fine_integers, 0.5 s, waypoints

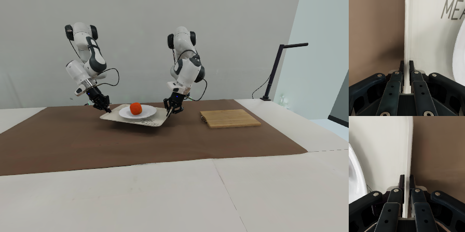R 516 -150 77, 16 54 -83, -26 -79 -56, 9. L 602 224 71, -17 -40 -90, -31 -85 43, 10. Camera 1493 172 453, -91 9 -40, 10 99 -1
51586,-14999,7708,-25181,4052,-1078,858,60151,22430,7051,26596,-4830,-1316,954

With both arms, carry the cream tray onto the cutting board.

49677,6464,8529,-24945,5300,-1640,39,59521,42911,8576,26398,-5560,-1323,0
